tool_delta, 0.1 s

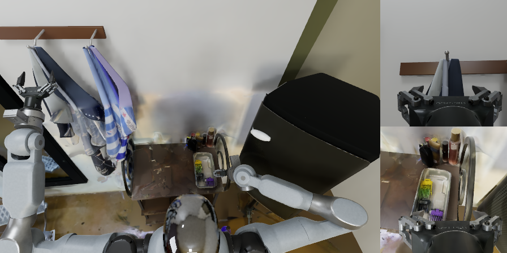R 218 1006 529, -12 84 53, 98 1 21, 102. L -585 460 664, -13 -35 93, 99 1 14, 101. Camera 1235, 2 76 65, 100 -3 0

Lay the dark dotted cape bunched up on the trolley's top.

L495496534503500500501
